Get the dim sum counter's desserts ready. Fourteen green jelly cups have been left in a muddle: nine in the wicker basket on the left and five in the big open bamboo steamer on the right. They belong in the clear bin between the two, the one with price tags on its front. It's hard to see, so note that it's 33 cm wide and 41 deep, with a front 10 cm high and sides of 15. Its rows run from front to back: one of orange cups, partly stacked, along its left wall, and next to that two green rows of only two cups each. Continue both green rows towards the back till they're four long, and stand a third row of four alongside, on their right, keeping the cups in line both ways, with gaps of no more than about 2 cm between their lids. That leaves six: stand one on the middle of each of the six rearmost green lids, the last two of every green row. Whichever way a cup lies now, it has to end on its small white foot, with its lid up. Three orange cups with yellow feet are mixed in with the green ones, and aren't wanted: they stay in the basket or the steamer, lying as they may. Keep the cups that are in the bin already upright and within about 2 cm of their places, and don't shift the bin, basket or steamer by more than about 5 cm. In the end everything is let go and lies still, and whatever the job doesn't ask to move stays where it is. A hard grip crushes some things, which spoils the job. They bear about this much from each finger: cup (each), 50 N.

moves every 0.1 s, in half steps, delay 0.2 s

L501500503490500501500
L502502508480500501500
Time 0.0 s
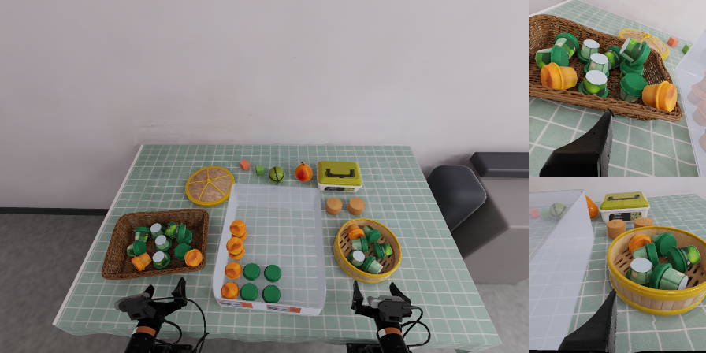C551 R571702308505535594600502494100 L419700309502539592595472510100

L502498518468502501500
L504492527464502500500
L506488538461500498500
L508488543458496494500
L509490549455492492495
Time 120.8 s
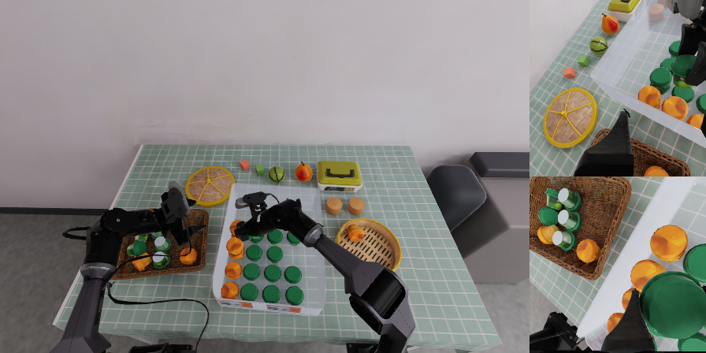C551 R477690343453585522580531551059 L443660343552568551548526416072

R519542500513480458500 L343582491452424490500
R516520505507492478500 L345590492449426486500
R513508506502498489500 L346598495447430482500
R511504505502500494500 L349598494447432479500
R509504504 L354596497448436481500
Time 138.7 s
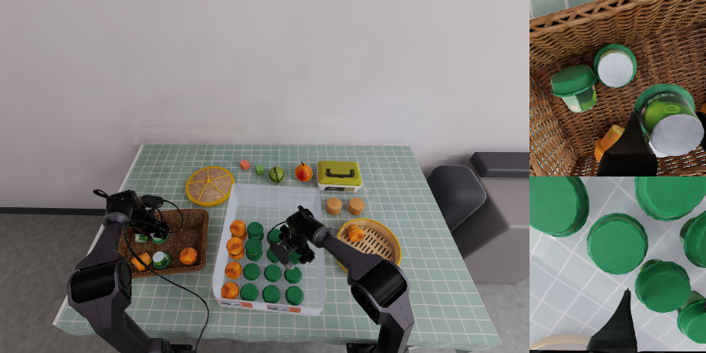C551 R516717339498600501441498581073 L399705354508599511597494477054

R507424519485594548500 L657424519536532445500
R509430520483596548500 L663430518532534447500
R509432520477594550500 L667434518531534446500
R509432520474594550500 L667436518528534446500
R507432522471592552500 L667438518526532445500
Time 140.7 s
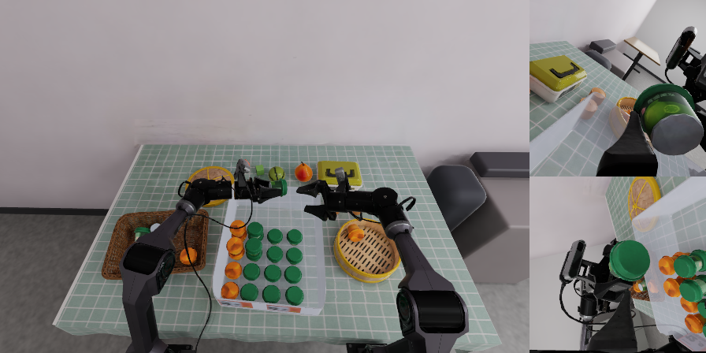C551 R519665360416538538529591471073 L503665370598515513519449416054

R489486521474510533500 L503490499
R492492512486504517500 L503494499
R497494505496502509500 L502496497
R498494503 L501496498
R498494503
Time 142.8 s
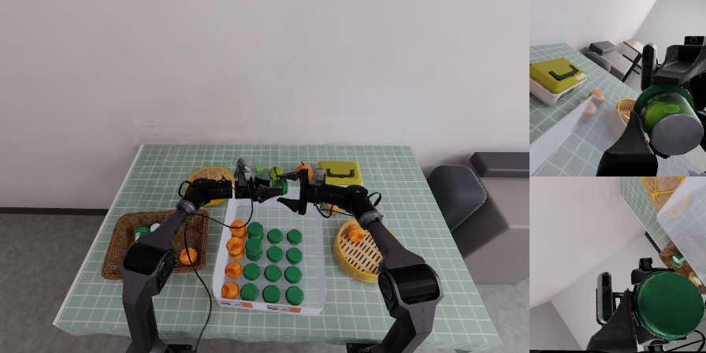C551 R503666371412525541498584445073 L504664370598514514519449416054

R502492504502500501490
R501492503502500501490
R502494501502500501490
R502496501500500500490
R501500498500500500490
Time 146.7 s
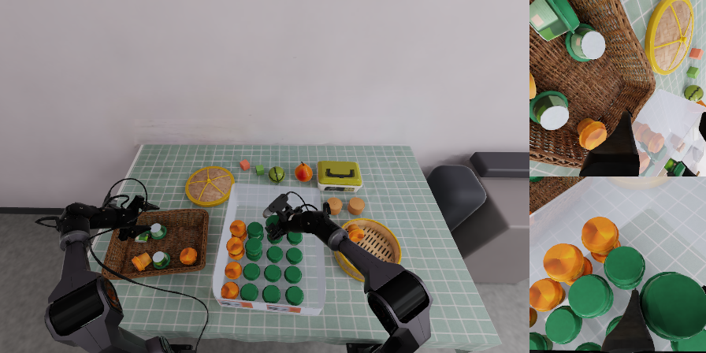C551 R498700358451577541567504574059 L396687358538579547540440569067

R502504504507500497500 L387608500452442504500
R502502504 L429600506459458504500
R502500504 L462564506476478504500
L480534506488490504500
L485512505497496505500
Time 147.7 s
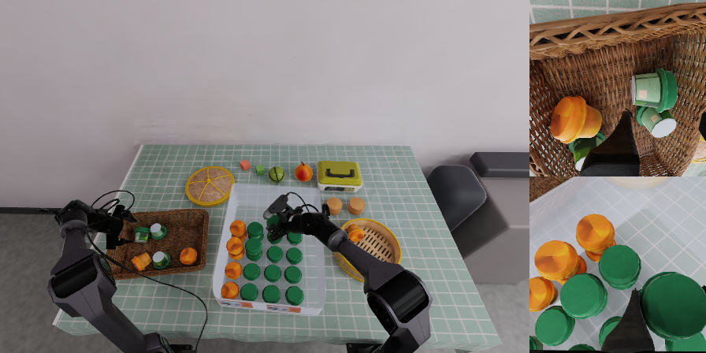C551 R499701359452576543567500575059 L373709357520594527502473596067

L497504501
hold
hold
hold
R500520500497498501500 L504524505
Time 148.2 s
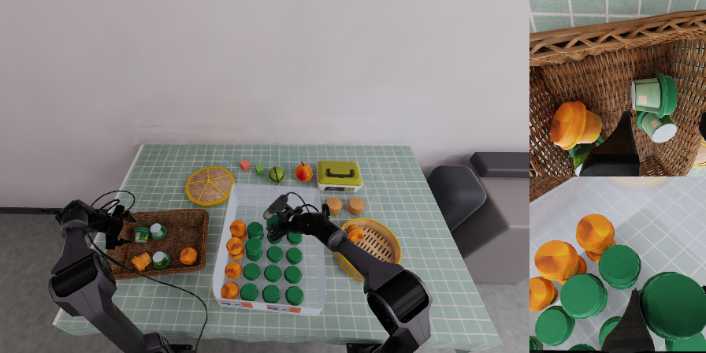C551 R499701359452576543567500575059 L372709358519595526502473596067

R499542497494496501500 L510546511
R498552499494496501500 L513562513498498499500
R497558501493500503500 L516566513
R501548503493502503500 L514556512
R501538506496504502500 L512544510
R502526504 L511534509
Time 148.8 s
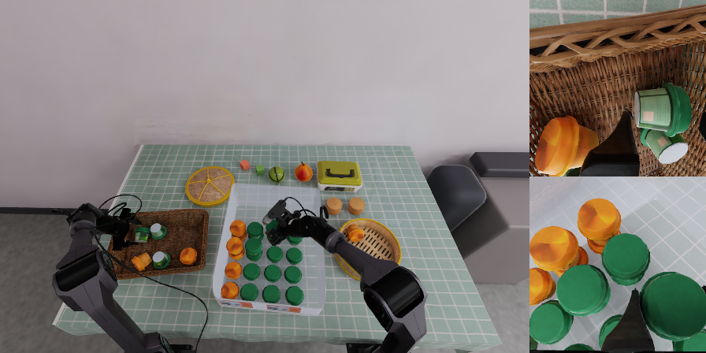C551 R498708358450577540563501577059 L373719360517595526502474596067

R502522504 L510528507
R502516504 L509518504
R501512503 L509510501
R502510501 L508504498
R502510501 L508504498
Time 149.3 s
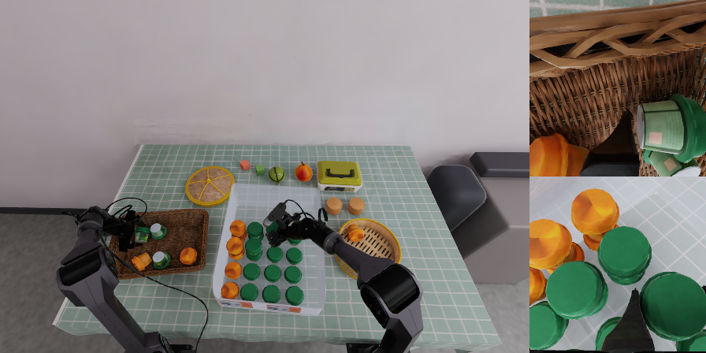C551 R498711358450577541564501577059 L374724362517595526501474596067

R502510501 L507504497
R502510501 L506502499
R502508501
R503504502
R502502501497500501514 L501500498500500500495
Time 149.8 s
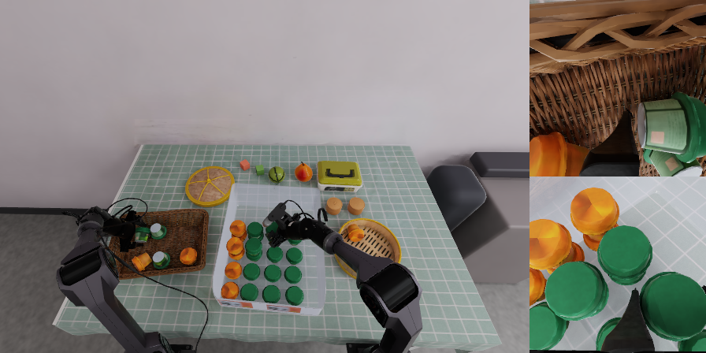C551 R498712358450577540564502577059 L375725362518595526501473596067

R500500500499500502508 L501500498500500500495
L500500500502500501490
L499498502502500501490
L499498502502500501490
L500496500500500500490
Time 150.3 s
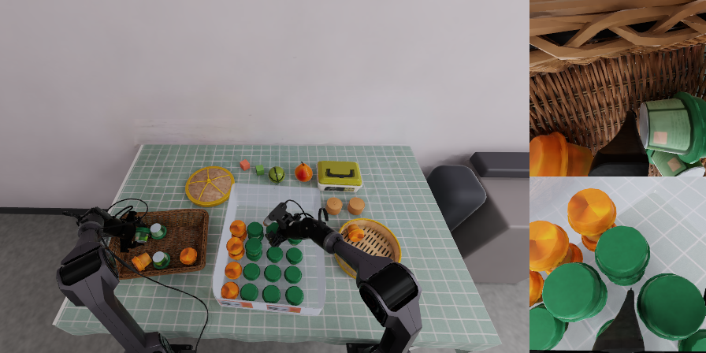C551 R498712358450577540565503576067 L375725361518595526501474596058

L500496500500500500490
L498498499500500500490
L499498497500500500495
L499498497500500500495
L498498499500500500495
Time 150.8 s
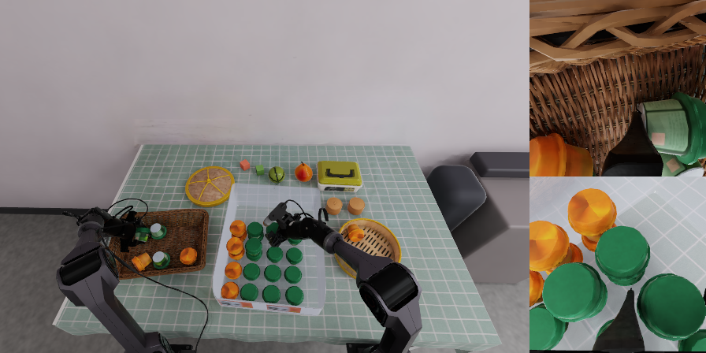C551 R498712358450577540565503576067 L375725362518595526501473596049

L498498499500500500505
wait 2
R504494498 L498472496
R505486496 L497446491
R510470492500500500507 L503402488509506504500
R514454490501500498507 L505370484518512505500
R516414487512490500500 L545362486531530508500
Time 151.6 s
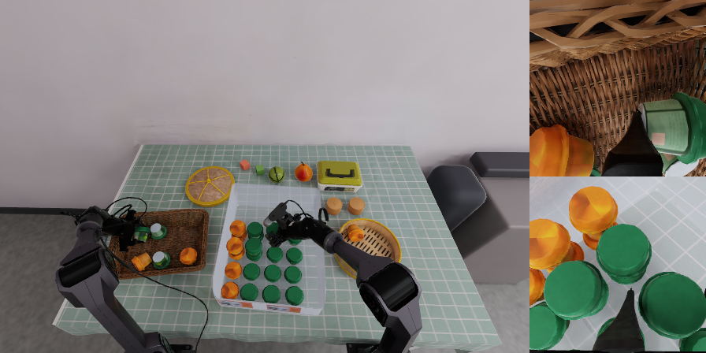C551 R498712358450577539565504576068 L375721361519594527502472596049

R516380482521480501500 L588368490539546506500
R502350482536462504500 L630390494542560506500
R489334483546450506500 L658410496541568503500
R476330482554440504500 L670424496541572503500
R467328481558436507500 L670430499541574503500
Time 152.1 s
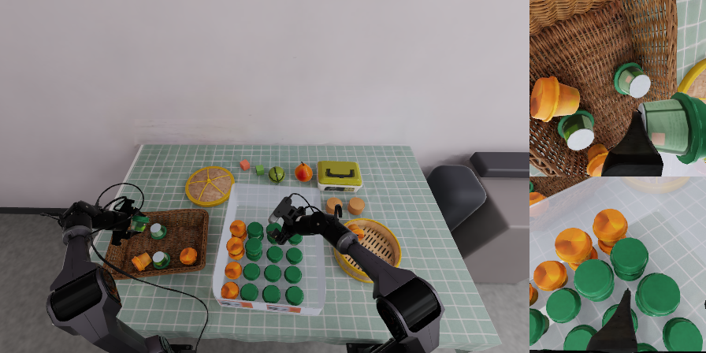C551 R500694354444573539554497584073 L388695359523587543527452584049

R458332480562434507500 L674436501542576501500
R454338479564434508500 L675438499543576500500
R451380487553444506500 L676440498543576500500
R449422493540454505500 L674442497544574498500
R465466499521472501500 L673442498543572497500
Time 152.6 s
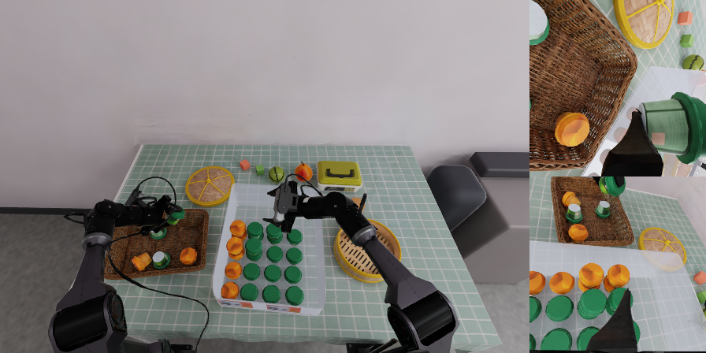C551 R493663352423554534514463592073 L423682358547575548563434542049

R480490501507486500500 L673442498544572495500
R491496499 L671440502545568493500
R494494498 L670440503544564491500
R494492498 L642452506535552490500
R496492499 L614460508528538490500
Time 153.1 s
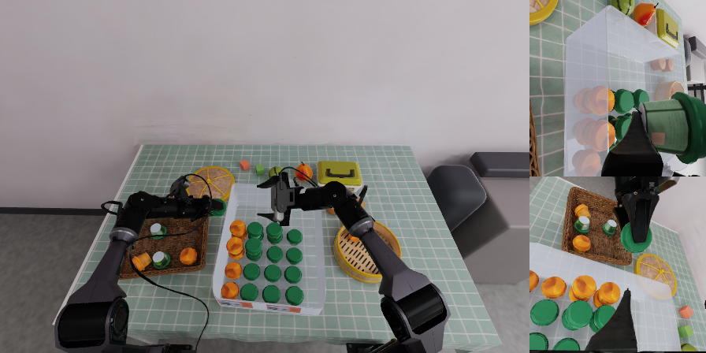C551 R488657352418550528500452588073 L459671356571560536568429485049

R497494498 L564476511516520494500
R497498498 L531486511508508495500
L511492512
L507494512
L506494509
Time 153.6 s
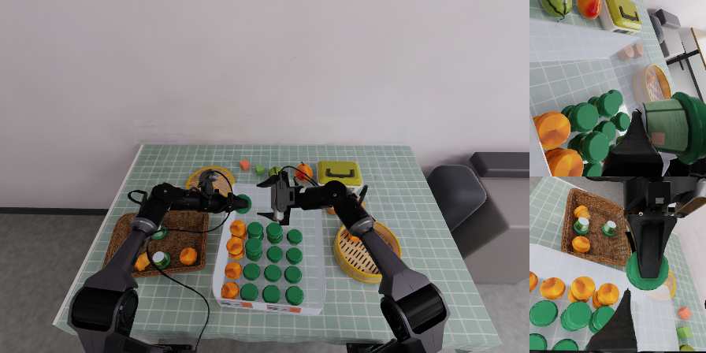C551 R488656353418549528500451587073 L476666356580553527560430460049

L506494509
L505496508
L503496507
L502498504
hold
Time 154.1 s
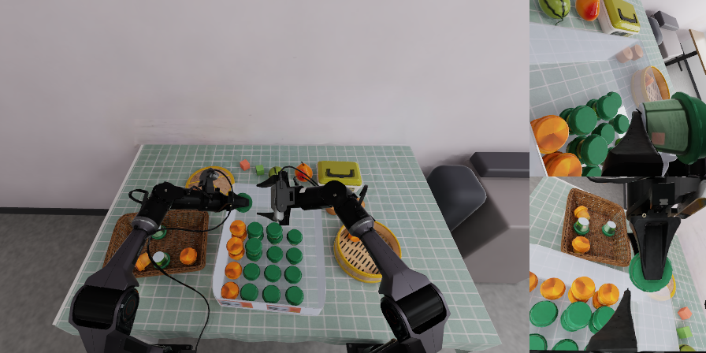C551 R488656352417549528500451587073 L477665357581552527559430460049

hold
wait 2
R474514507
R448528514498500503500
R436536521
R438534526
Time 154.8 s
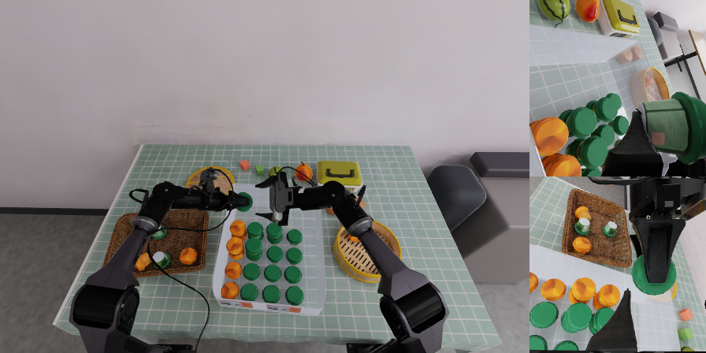C551 R486657352417549527500452587073 L477665357581552527559430460049

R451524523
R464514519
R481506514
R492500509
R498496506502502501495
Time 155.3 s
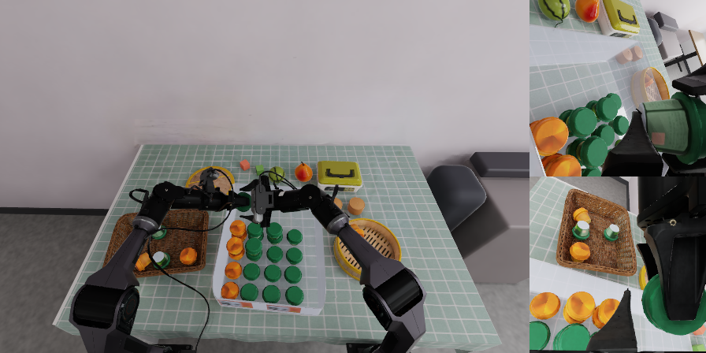C551 R474664355417549526499453588073 L477665357581552527559430460049

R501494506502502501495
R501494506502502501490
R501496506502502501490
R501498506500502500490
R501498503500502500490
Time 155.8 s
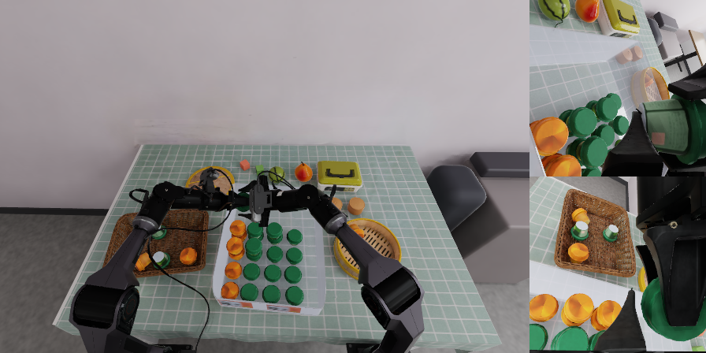C551 R474664356417549526500452588063 L477665357581552527559430460049

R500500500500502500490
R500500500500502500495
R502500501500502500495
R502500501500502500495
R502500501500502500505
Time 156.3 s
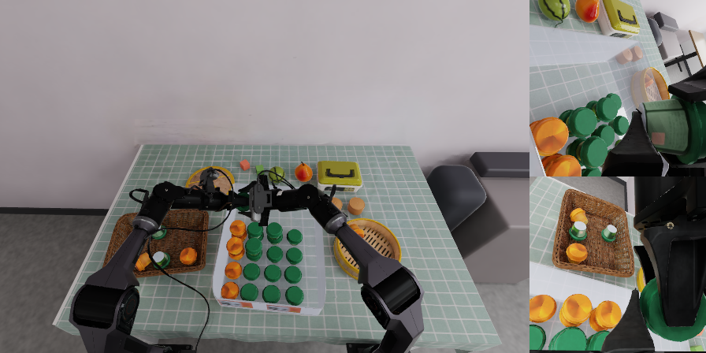C551 R474664356417548527500452588059 L477665357581552528559430460049

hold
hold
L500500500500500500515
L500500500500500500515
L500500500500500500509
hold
